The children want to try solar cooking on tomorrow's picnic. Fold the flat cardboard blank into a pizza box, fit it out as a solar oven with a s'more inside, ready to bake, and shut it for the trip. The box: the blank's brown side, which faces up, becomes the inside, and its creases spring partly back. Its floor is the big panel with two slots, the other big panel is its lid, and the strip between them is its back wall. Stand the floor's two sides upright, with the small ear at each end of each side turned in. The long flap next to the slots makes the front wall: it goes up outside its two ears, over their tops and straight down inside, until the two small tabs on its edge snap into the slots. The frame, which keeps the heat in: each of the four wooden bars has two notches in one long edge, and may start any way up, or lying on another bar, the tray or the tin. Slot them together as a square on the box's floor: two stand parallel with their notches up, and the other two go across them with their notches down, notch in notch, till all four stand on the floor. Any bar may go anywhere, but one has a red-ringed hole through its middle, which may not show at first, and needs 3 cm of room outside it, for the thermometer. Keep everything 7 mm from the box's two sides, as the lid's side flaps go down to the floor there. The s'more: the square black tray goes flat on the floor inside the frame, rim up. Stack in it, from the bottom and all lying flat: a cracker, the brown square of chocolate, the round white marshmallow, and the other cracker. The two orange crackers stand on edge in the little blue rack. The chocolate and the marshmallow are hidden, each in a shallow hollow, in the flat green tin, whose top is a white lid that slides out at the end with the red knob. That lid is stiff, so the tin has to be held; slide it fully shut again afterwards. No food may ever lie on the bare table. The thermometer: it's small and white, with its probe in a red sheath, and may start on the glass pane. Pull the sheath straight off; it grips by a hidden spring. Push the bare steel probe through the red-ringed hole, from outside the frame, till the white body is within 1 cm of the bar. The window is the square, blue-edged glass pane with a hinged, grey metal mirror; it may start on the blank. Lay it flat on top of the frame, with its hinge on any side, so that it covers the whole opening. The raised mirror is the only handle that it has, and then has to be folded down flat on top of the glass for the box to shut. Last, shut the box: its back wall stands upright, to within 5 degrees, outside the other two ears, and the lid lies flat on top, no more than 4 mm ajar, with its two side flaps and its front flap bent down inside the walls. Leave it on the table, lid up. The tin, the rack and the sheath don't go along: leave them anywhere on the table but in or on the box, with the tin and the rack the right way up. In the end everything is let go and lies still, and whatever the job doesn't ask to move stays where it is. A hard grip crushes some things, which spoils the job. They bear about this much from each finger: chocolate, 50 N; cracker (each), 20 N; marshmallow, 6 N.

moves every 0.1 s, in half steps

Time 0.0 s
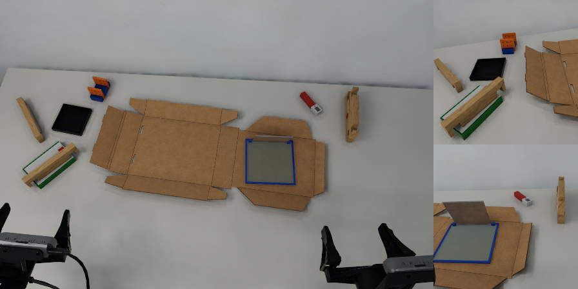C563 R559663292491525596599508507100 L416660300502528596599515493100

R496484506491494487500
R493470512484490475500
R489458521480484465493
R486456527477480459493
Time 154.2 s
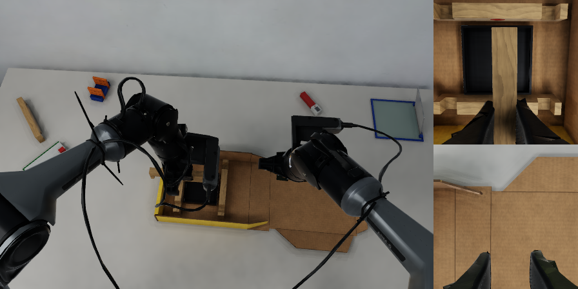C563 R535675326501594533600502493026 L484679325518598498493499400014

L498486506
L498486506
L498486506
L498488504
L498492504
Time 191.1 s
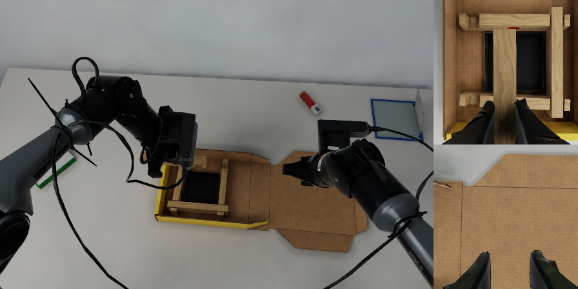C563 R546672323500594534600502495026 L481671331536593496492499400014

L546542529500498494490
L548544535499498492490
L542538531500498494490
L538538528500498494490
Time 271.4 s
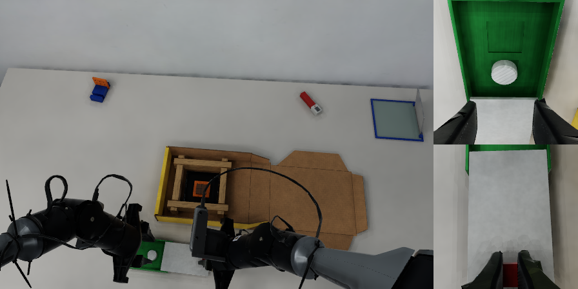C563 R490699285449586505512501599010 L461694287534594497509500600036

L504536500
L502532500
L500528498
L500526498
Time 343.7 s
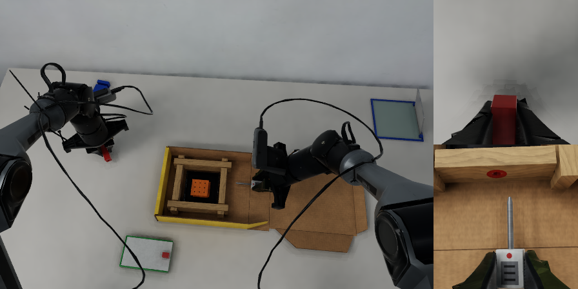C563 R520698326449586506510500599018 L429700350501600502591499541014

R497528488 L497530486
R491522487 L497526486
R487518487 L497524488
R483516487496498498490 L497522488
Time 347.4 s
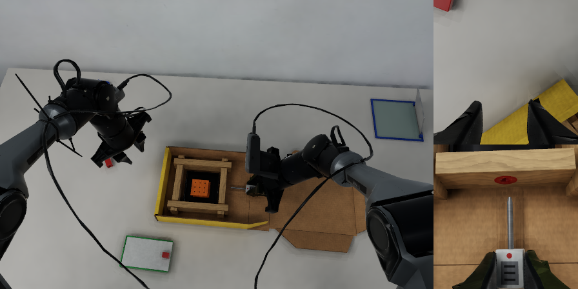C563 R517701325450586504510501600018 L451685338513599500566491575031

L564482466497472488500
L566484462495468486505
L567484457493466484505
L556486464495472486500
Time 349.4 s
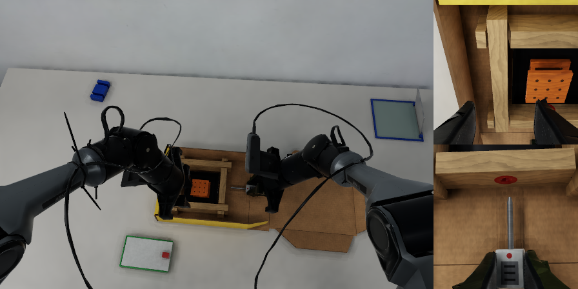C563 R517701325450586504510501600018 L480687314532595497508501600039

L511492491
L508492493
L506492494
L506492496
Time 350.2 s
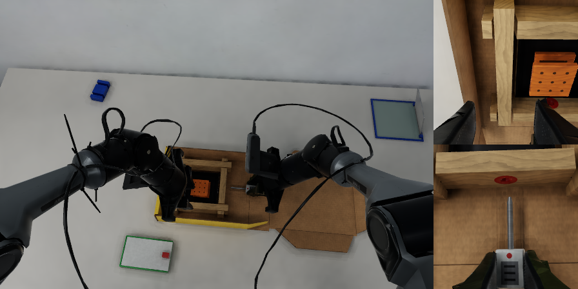C563 R517701325450586504509501600018 L482686313533594497507501600039

hold
hold
L504522500500500500493
L508540499500500500493
L508548499
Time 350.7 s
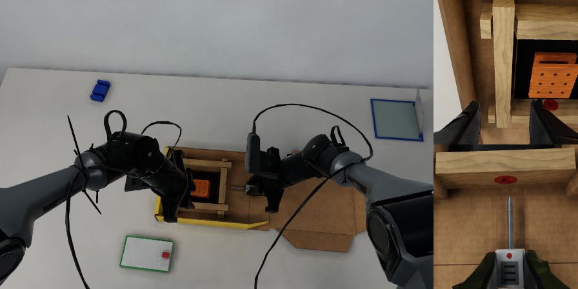C563 R517701325450586504509501600018 L482687313534594498506500600033

L506550498500502502495
L504546498
L502540500
L500534500
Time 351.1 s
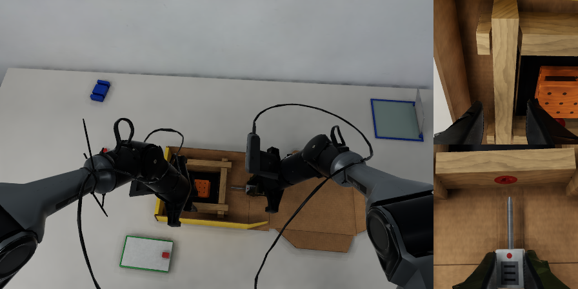C563 R517701325450586504509501600018 L483694312534594498505500600029

L500530500
L500528498
L498528498
L498528498
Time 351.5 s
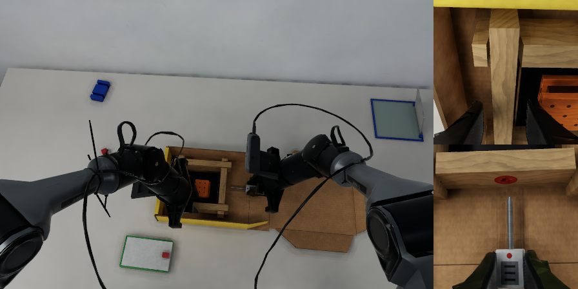C563 R517701325450586504509501600018 L483697313534594499505500600029

L498524498
L498518498
L498514498
L498512498498502502479
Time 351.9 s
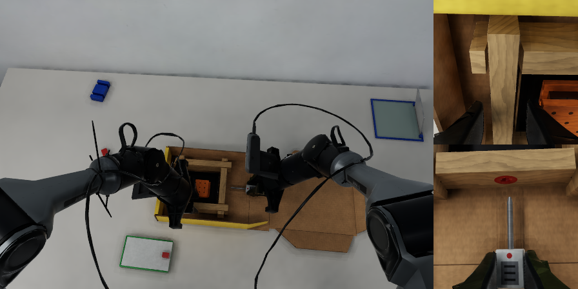C563 R517701325450586504509501600018 L484698313534594498505500600023

L496512498498502502479
L498510498498502502491
L498508498498502502494
L498508498498502502494
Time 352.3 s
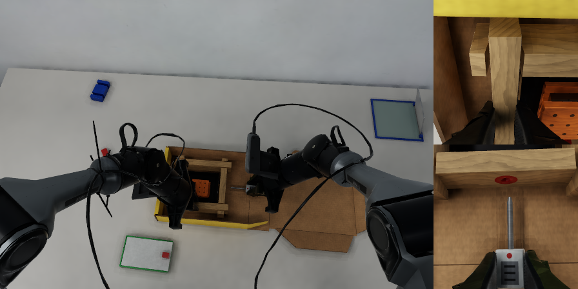C563 R517701325450586504509501600018 L484698313534594498506500600014

L498508498498502500494
L498506498
L498508498
L498506498
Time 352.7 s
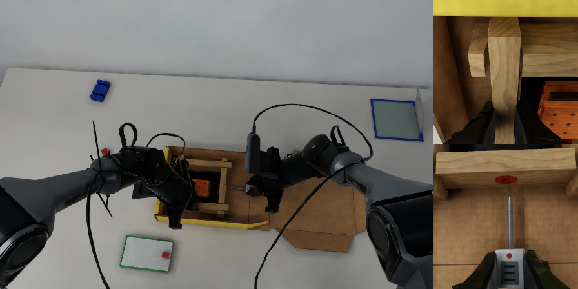C563 R517701325450586504509501600018 L484698313535594498507500600014

L496506498
L496506498
L496508498
L496508498
L496506498
R502498498 L496506498
R504494496500498502490 L496506498
R498494496 L496508498
R490494499 L496508498
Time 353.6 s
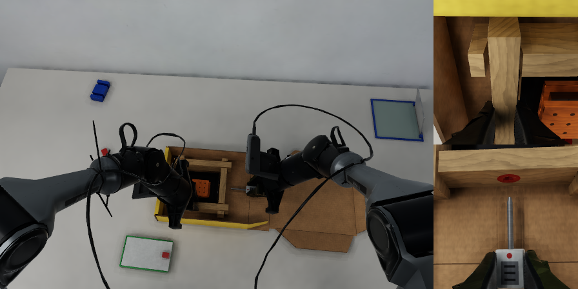C563 R517701324450586503509502600018 L484698313535594498507500600014

R490492499 L496506498
R494492500 L496506498
R494492500 L496506498
R494492500 L496508498
R494492500 L496508498
R494494500 L496506498
R494494500 L496506500
R496494500 L496508498
R496494500 L496506498
R498496502 L496506498
L496508498
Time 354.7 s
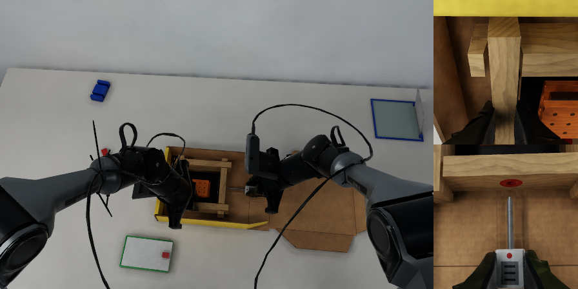C563 R516701324449586503509502600018 L484698313535594498507500600014

L496506498
L496506498
L496506498
R498500500 L496506498
R496500502 L496508498
R494500502 L496508500
R494502500 L496506498
R494502500 L496506498
R494504500 L496506500
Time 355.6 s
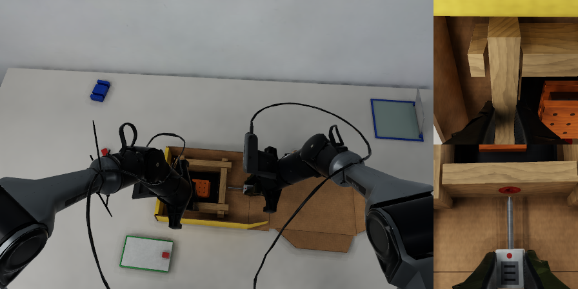C563 R515700324449586503508501600018 L484698313535594498507500600014

R494504500 L496508498
R494504500 L496508498
R494506500 L496506498
R494506500 L496506498
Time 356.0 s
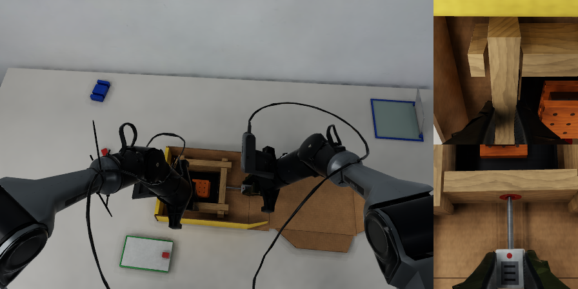C563 R514700324449586503508501600018 L484698313535594498507500600014

R494506500 L496508498
R494506502 L496508498
R494506502 L496506498
R494506502 L496506498
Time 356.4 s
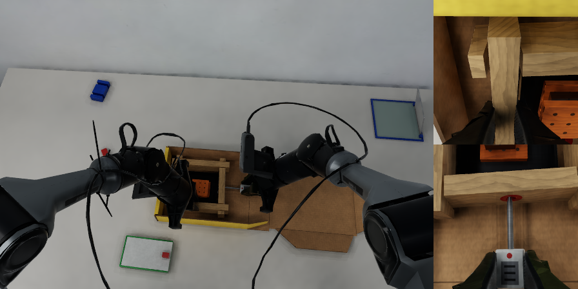C563 R514699324449586503509501600018 L484698313535594498507500600014

R488508503 L496508498
R484506503 L496508498
R482506503 L496506498
R480506501 L496506498
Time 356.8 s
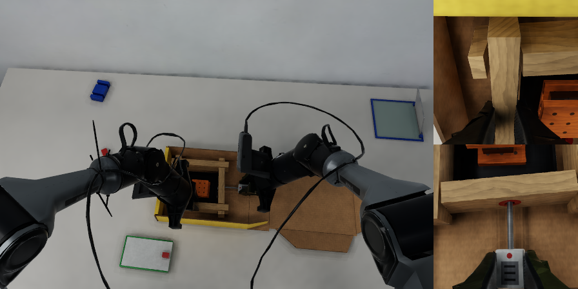C563 R512700325449586504509501600018 L484698313535594498507500600014

R478506501 L496508498
R480504501 L496508498
R482506501 L496506498
R480506501 L496506498
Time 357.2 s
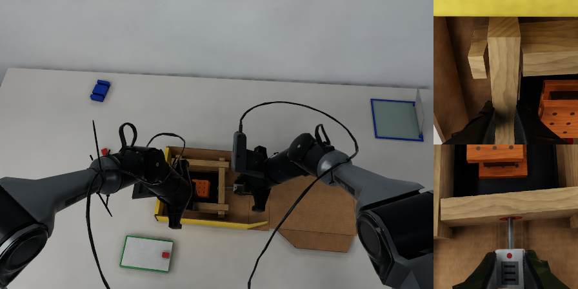C563 R510700325449586503509501600018 L484698313535594498507500600014

R482506501 L496508498
R482506503 L496506500
R482506503 L496506500
R484506501 L496508498
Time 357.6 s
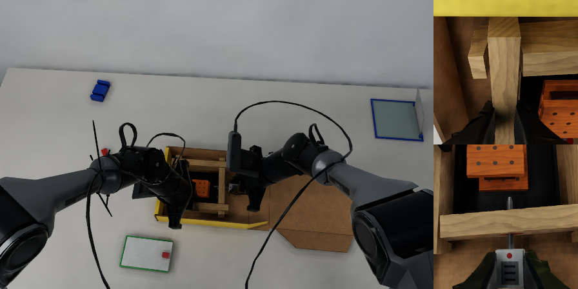C563 R507700325449586503509501600018 L484698312535594498507500600014

R490506503 L496508498
R494506502 L496506500
R496506502 L496506500
R498506502 L496508498
R498506500 L496506500
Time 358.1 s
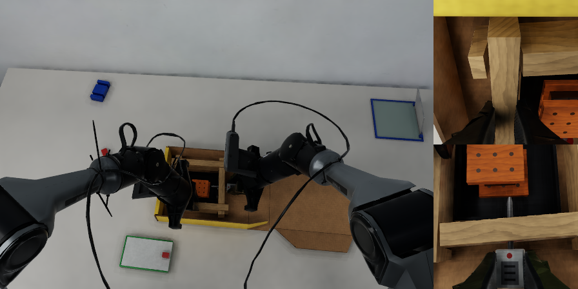C563 R506700325449586503509501600018 L484698312535594498507500600014

R498506502 L496506500
R500506502 L496508498
R502504500 L496506498
R504504500 L496506500
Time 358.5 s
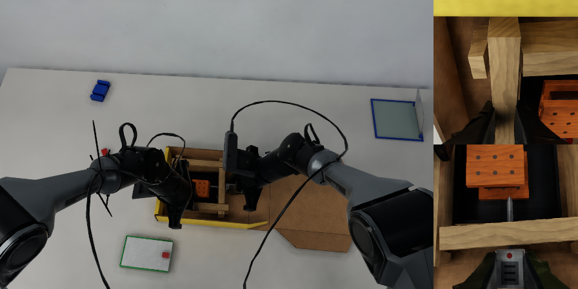C563 R505700325449586503508501600018 L484698312535594498507500600014

R504502500 L498506500
L498506500
L496506500
L496506498
R504502498 L498506498
R508502497 L500506496
R510502495 L502506496
R510500495 L502506496
R512500493 L504506494
R513502491 L506506494
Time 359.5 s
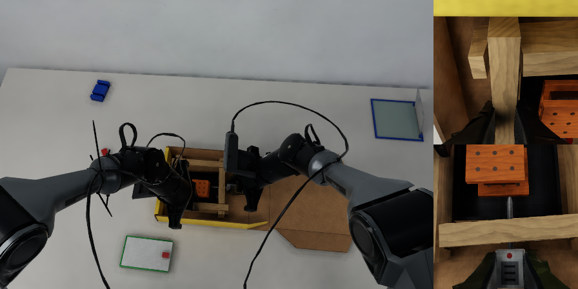C563 R506700325449586504509501600018 L484698312535594498507500600014

R511500491 L504506494
R507500491 L504506494
R508500493 L504506494
R506500494 L504506494
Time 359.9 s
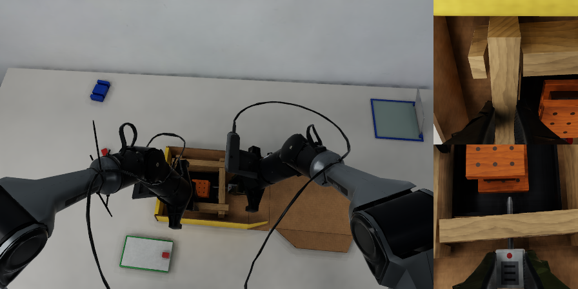C563 R507700325449586504509501600018 L484698312535594498507500600014

R505500492 L504506494
R504500494 L504506494
R502500494 L504506494
R500500494 L504506494
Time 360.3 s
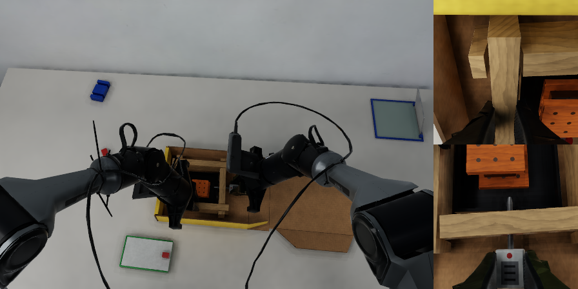C563 R507700325449586504509501600018 L484698312535594498507500600014

R500500496 L504506494
R500500496 L504506494
R498500496 L504506494
R498500496 L504506494
L504506494
L504506494
L504506494
L504506494
L506506494
L506506494
L508504493
L509504491
L511504491
L512504493
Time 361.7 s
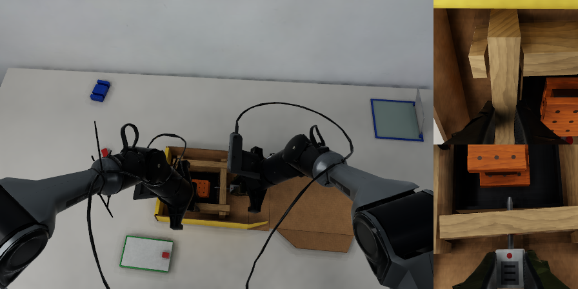C563 R508700324449586504509501600018 L484698312535594498507500600014

L510504493
L510504493
L508504493
L508504495
L508504493
L508504495
L508504495
L508504493
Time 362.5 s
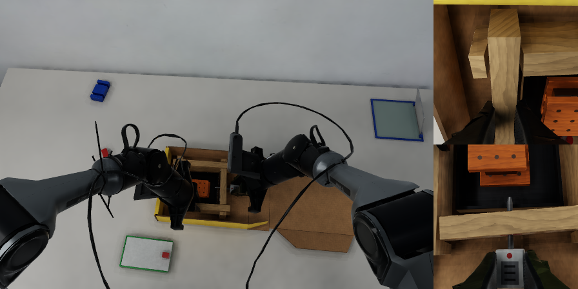C563 R508700324449586504509501600018 L485698312535594498507500600014

L508504493500500502514
L508504495500500502514
L508502495500500502509
L502492504
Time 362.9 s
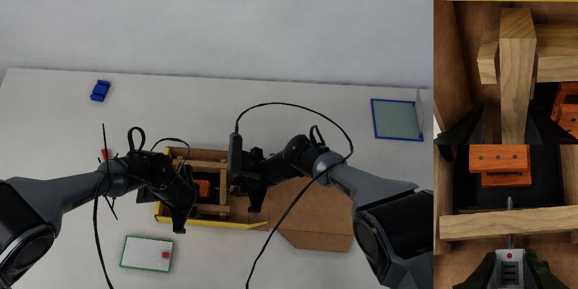C563 R508700324449586503509502600018 L485700310533594496507501600026

L502490506
L502490506
L499468508
L495448508502500496500
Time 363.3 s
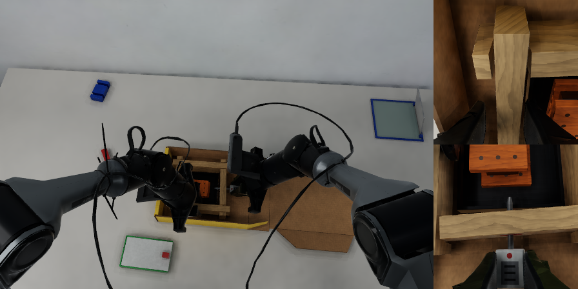C563 R508700324449586503509502600018 L486699311533594498507500600026

L492434533
L487432553
L483454573
L481478577
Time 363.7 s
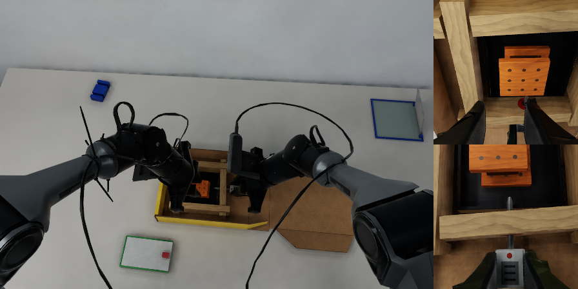C563 R508700324449586503509502600018 L485689321536593500506498600026

L483498571
L485508545
L486506537
L488504535
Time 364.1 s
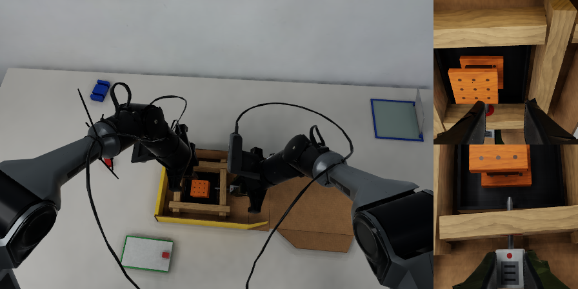C563 R508700324449586503509502600018 L484689330535594499505499600026

L490504535
L488504529
L487504523
L489502521
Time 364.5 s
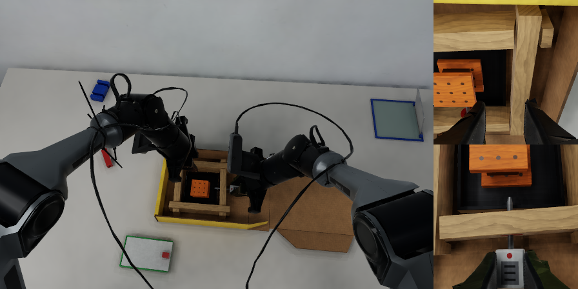C563 R508700324449586503509502600018 L483689334535594499505499600026

L491502519
L491502517
L489504517498502502500
L491504515
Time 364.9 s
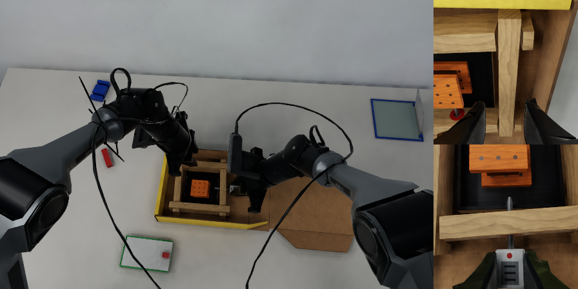C563 R508700324449586503509502600018 L483690338535594499506499600026

L491502509
L492502503
L492502501
L492502501
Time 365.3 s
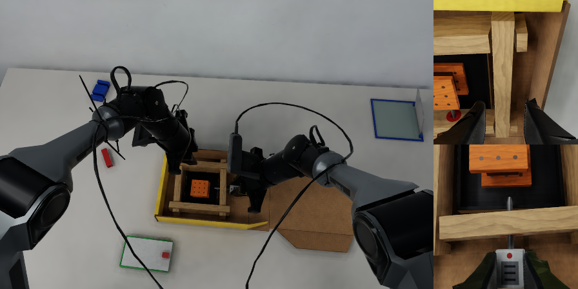C563 R507700324449586503509502600018 L483690338535594499506499600026

L492502501
L494502500
hold
hold
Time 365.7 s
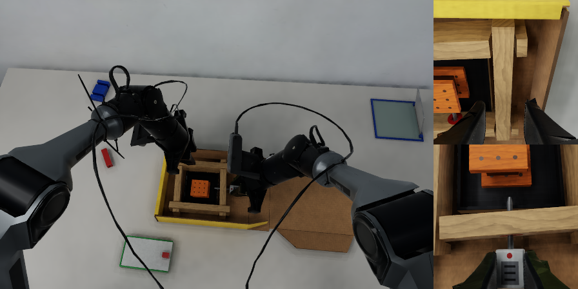C563 R507700324449586503509502600018 L482690338534594498506500600026

hold
hold
L498518500
L496534498
L496534498500502500500
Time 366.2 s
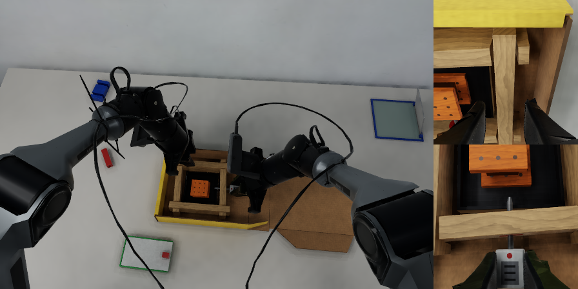C563 R507700324449586503509501600018 L481692338533594497508501600026

L498534498
L500532498
L500530498
L502530498
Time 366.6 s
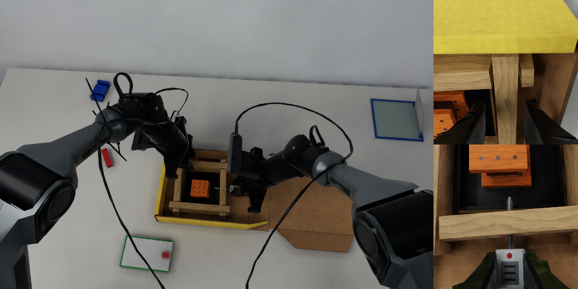C563 R507700324449586503509501600018 L481697338533594496509501600026

L502524500
L502516500
L502510498
L500506498
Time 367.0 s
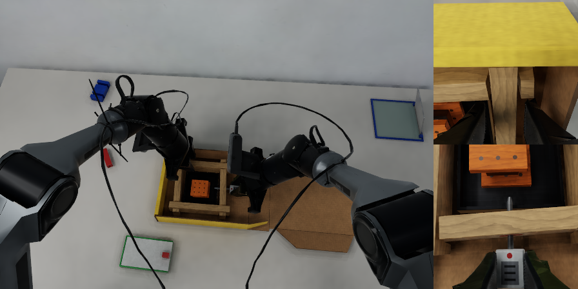C563 R507700324449586503509501600018 L481698338533594496509501600026

L500506498
L500506496500496500481
L500506496500496500481
L502504498500496500492
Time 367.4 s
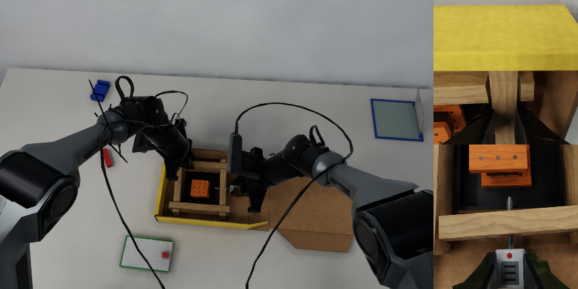C563 R507700324449586503509501600018 L481699338533594497509501600014

L500502498500498500494
L500502498500498500494
L500502500500498500494
hold
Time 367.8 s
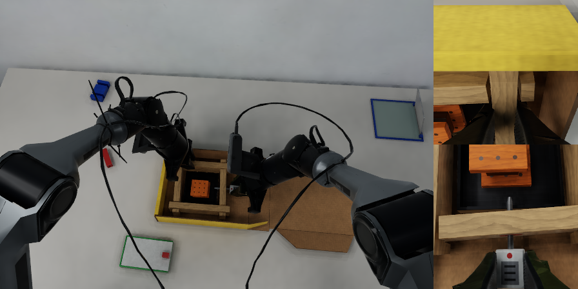C563 R507700324449586503509501600018 L481699338534594497508500600014

hold
L502502500
L506502498
L508502497
L510500497
L512500497
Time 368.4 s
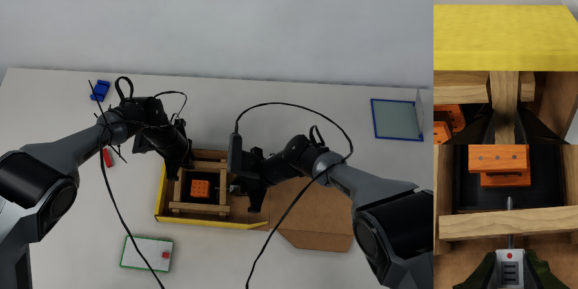C563 R508700324449586503509501600018 L481699338534594497507501600014

L516500497
L518500497
L520500497
L518500497
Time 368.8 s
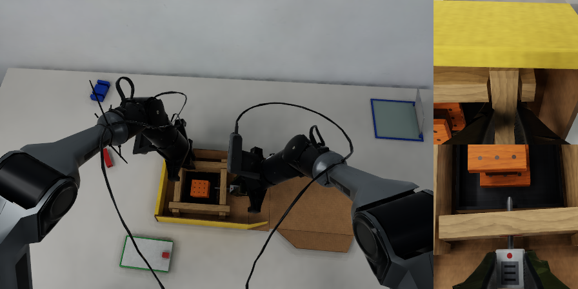C563 R508700324449586504509501600017 L481699338534594497505501600014

L518500499
L516500499
L514500499
L512500499
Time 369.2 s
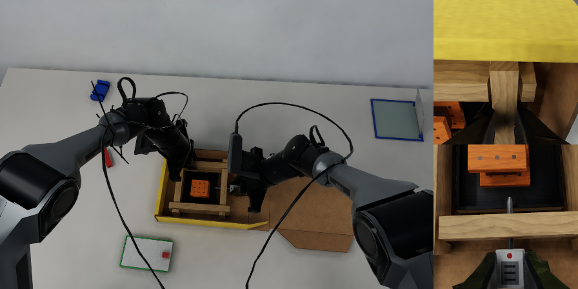C563 R508700324449586504509501600017 L482699338534594497505501600014

L512498499
L510500499
L506500498
hold
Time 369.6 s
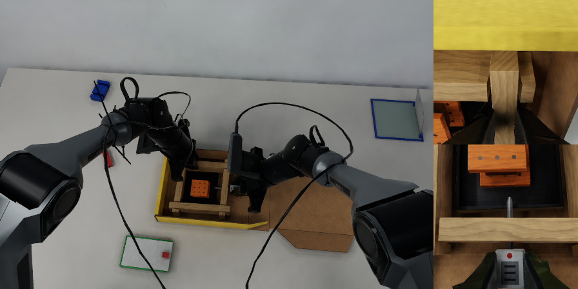C563 R508700324449586504509501600017 L483699338534594498507500600014

hold
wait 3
R500500500498500500514 L500500500500500500514
R500500500498500500513 L500500500500500500511
R500470498500500500509 L498480502500500500507
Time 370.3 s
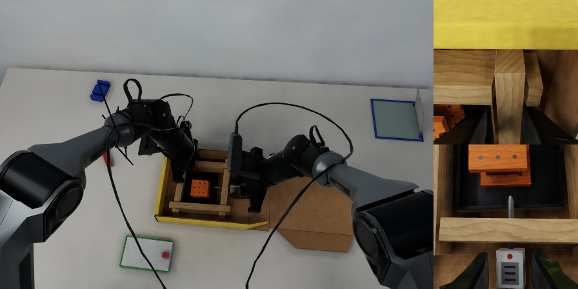C563 R508700324449586503509502600029 L484700337533594497508501600025

R500440498 L496456506
R503414484494510494500 L494426506
R508402467489518489500 L492402505
R513424453485530483494 L492420505
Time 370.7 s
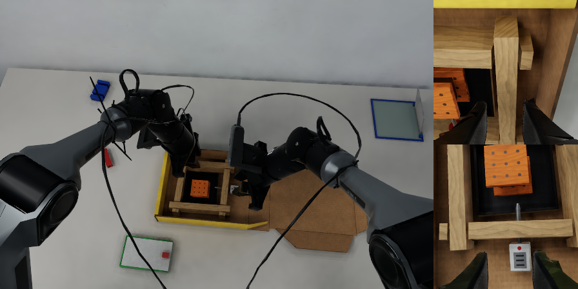C563 R508689322452588503513504599029 L484693337533594496508501600025

R519450447485538481494 L492450503
R523474446487544481493 L490476503
R526488444487546481500 L490484503
R527494448491546483494 L492484505
